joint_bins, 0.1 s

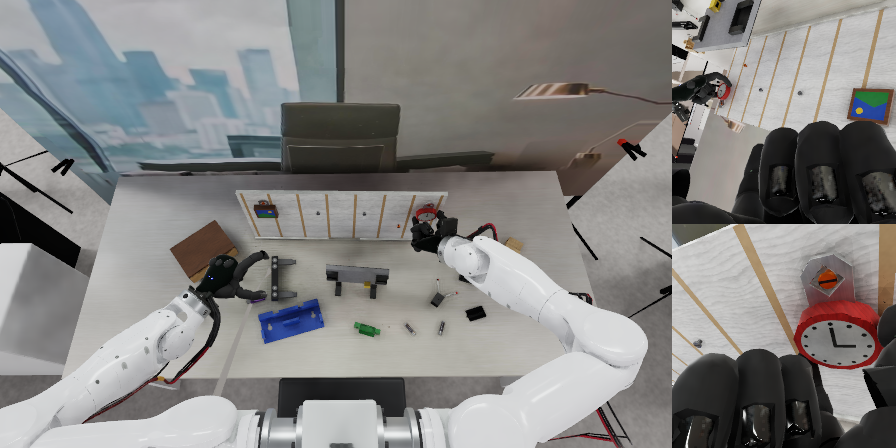R joints -7 -25 -23 -97 -161 -4 -18, 558 -253 214, 98 -16 -14, -5 -82 58, 53, tips -33 -112 199, -22 -182 201, -19 -118 105, -9 -115 98, 5 -116 88. L joints 57 6 -15 -123 9 -12 33, 368 193 279, 3 -86 -52, 99 -5 15, 71, tips -51 106 205, -37 193 200, -13 122 113, 1 121 103, 13 122 90. Camera 22 -5 1233, 45 1 -89, -2 -100 -2

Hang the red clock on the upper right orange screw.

128 126 128 130 129 129 128 27 128 128 128 128 128 128 128 128 128 128 128 128 128 128 128 128 128 128 128 128 128 128 201 128 128 128 128 128 128 128 128 128 128 128 128 128 128 128
